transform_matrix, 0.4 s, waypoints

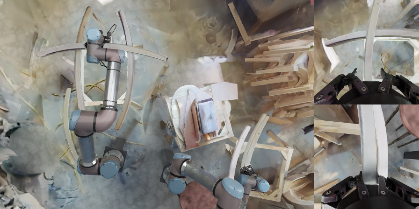R 150 -770 465, 0 1 -100, -12 99 1, 45. L 777 502 569, -1 2 -100, -97 -24 0, 79. Camera 587 156 2285, -7 -7 -100, 26 -96 5
right matrix: -0.993 -0.121 -0.001 0.150 -0.121 0.993 0.005 -0.770 0.000 0.005 -1.000 0.465; gripper: 0.045
left matrix: 0.240 -0.971 -0.008 0.777 -0.971 -0.240 0.015 0.502 -0.017 0.004 -1.000 0.569; gripper: 0.079

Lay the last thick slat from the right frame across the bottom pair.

right matrix: -0.971 -0.239 -0.001 0.182 -0.239 0.971 0.003 -0.706 0.001 0.003 -1.000 0.588; gripper: 0.004
left matrix: 0.230 -0.973 -0.001 0.778 -0.973 -0.230 0.016 0.501 -0.016 -0.003 -1.000 0.591
